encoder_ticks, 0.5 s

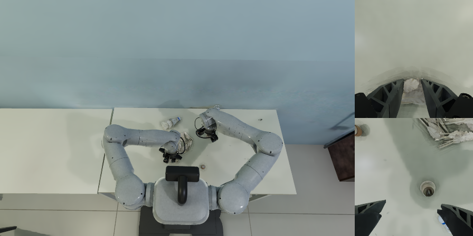R joints 8 -47 -18 -103 3 29 79, 412 -177 137, 4 -13 -99, 89 46 -3, 78. L joints 4 -60 27 -108 18 -32 -67, 269 72 13, -17 7 -98, 36 93 0, 23. Camera -116 15 1334, 47 1 -88, 4 -100 1
2141,1519,1839,881,2080,2382,2945,78,2093,1368,2352,824,2249,1688,1291,23

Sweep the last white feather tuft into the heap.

2141,1519,1839,881,2080,2382,2945,79,2093,1338,2339,881,2252,1670,1300,23
